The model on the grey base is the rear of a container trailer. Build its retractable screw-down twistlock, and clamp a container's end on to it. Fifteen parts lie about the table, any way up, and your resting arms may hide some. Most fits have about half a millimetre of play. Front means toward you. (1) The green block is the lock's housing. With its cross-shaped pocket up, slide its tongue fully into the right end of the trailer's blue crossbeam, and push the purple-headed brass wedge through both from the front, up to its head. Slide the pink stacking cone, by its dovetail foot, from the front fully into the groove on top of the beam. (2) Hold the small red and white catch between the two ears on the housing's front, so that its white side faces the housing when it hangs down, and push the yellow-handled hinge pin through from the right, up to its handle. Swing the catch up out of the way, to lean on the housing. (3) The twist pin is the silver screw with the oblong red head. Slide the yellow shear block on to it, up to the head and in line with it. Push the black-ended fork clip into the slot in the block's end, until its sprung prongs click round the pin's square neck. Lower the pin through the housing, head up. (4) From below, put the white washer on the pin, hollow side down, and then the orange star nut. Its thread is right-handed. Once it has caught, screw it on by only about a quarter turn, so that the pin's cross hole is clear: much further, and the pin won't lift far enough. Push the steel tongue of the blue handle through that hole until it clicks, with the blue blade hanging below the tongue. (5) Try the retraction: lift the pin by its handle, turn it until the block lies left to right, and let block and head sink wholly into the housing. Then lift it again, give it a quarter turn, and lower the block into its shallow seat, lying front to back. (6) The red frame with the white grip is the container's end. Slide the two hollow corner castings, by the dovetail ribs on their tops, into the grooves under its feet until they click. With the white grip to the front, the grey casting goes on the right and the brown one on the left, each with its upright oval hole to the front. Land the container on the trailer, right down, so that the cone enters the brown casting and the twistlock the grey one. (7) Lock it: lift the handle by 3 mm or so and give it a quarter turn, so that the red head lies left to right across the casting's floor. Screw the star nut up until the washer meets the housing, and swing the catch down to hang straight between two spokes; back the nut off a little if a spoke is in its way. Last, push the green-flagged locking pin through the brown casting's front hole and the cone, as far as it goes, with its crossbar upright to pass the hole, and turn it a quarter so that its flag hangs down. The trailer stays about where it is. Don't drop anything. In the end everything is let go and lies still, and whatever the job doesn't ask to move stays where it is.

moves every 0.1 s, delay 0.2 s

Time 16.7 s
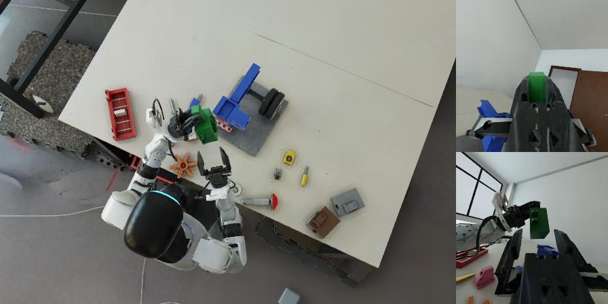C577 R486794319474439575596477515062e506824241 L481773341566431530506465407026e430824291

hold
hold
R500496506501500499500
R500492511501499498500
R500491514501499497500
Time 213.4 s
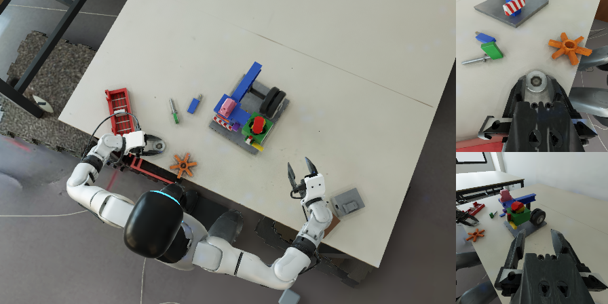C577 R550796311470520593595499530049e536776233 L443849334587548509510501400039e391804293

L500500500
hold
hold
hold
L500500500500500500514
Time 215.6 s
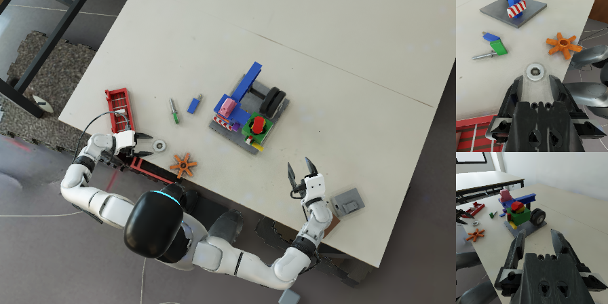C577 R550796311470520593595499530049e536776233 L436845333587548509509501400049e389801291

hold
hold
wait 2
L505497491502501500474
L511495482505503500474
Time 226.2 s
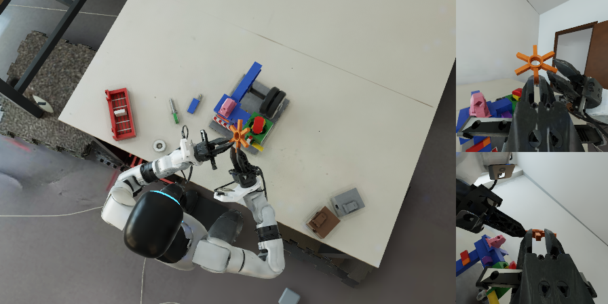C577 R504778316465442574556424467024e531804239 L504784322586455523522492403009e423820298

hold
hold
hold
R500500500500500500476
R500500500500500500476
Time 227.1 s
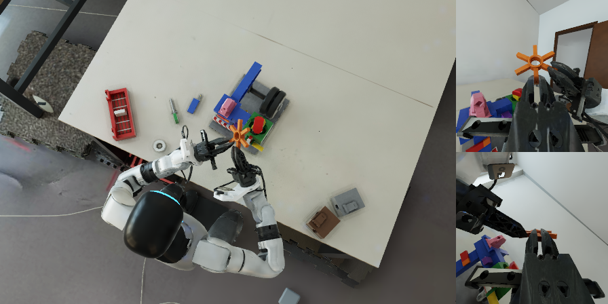C577 R504778317465442574556424467009e531804239 L504784322586455523522492403009e423820298

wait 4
L500500500500500500514
L499500500500500500511
L500500500500500500508
hold
L492504498
L485508496
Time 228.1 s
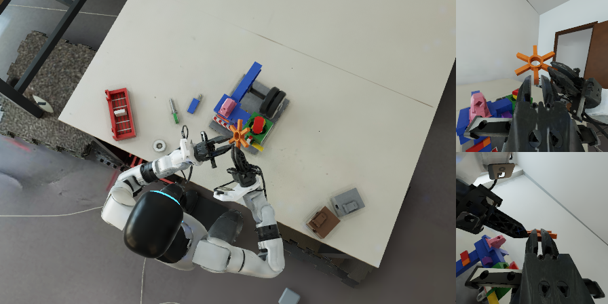C577 R504778317465443574556424467009e531804239 L504784322586455523522492403019e423821298

L480510493
L479510493
L486506495
L493501497
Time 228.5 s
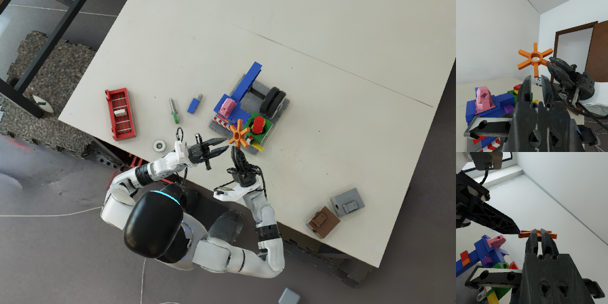C577 R504778317465443574556424467009e531804239 L498787321586456524522491403019e418821295

L498500498
L499502500
L499502500
L500503500
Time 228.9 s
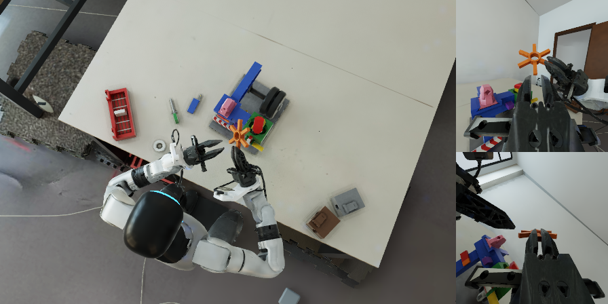C577 R504778317465443574556424467009e531804239 L496787320586454523522492403019e416822294

L500502500
hold
hold
R499502501499499491491 L497506502500499502536
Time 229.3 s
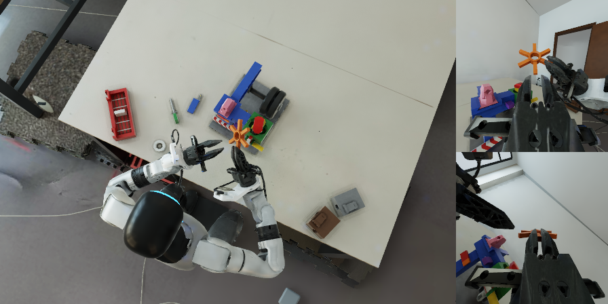C577 R504778317465443574556424467009e531803239 L496787320586455523522492403019e415822294

R498504502498499483491 L493511504501498504536
R497507503498499470491 L487518507501497507522
R497508503498499463491 L483522509501496509505
R498509503498499459491 L476530511500495513500
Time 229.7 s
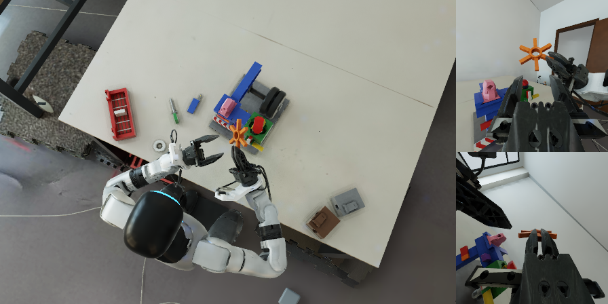C577 R503779317457449574546417469009e532801239 L494791321588458525524492403052e413821293

R500510502498499459491 L470535513500494515500
R502511502499500459491 L465539514498493517500
R504512501500500459491 L463539515498493517500
R505512501502501459491 L460539514496492518500
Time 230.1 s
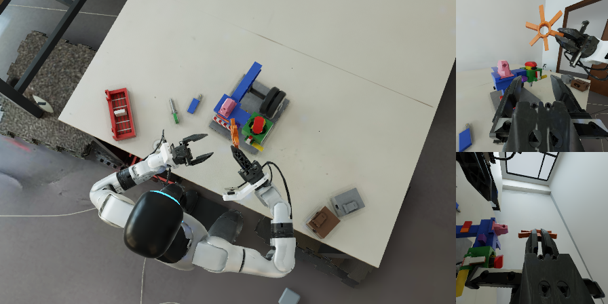C577 R502781318436476573503404472009e536791240 L485804325592476531531497405055e403818289

R507511501504501458491 L458539514495492519500
R508511501505500458491 L456538512494492519500
R508510501506499458491 L455537511494492519500
R509511501507497459491 L453537510492492519500
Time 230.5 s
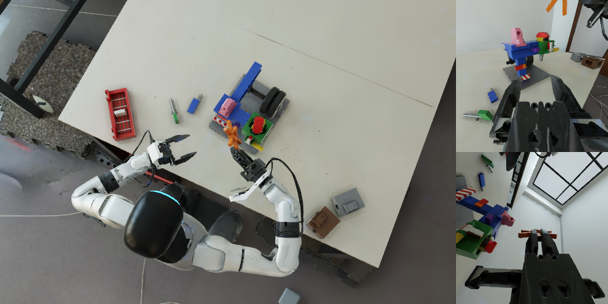C577 R502785317431511572452419467009e538783241 L469821329591504540540500408055e391810284

R509511501508496459491 L451535509492492519500
R507512501509494460491 L449534507491491519500
R505512502509493460491 L448534506490490519500
R502511502509492464491 L452529505490491517500
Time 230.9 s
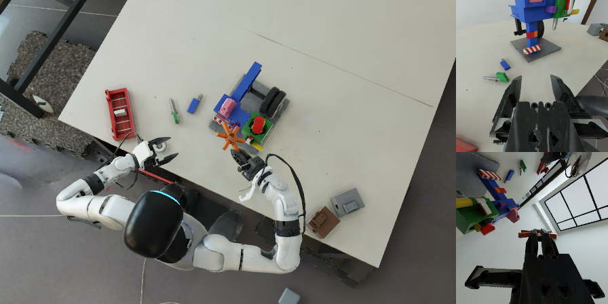C577 R503789317438537569423453456009e538778244 L451835330584530546548501412055e385801281

R500511502507492469491 L456525505491491515500
R502508502504496481491 L472515504495494509500
R504503502502500491491 L486506504498496504500
R506501503501502497491 L494502504
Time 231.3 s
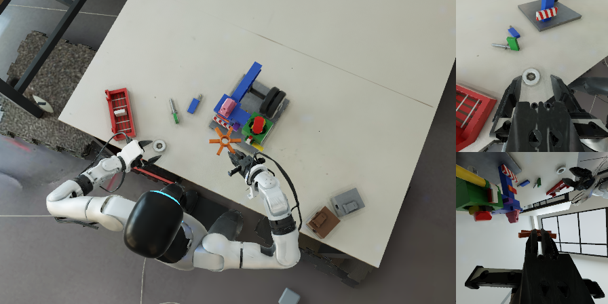C577 R501792317446552566419487443009e538776246 L438844330573549548556500417055e382794280

R506499503 L495502503
R506498503 L495501502
R506498503 L495501502
R505498503 L496501502
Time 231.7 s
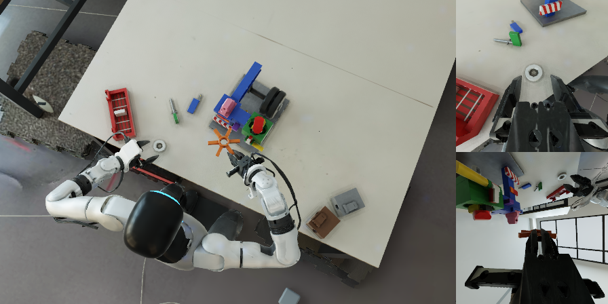C577 R501793316446553565419489443009e538776247 L437844331572549549556500417055e382794279

R504498502 L498501502
R502499501
hold
hold
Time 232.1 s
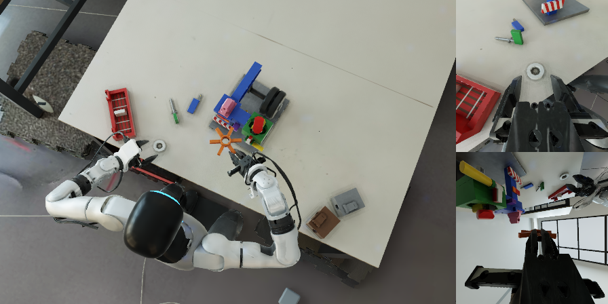C577 R502793317448553567418490444009e538776247 L436844331571550549557500418055e382794280

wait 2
L507504505
L513509509
L517514509
L515518506498501502500
L511515503498502502500
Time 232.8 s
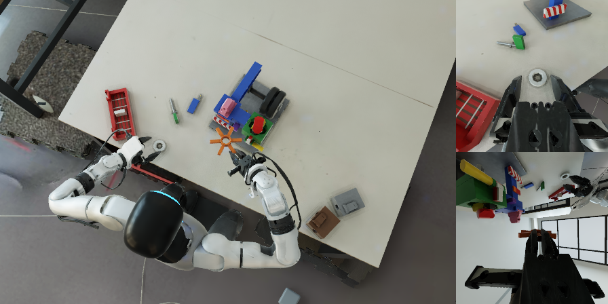C577 R502792317448553567418490444009e538776247 L440845335572548551558501418055e383798282

L507512501
L503507498
L502504498
L502502497
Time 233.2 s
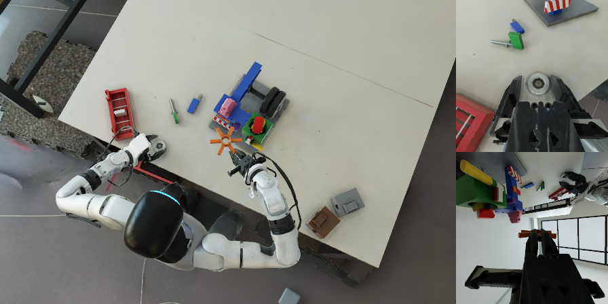C577 R502792317448553567418490444009e538776247 L443849337571550550557500418055e386802284

L502501498
L503501498
L503501498
L502500498
hold
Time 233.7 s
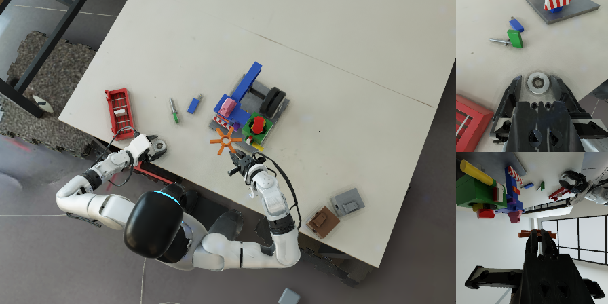C577 R502793317448553567418490444009e538776247 L443849336571550549557500418055e386802284

hold
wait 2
L500500499500500500460
L500500500500500500460
L500500500500500500460
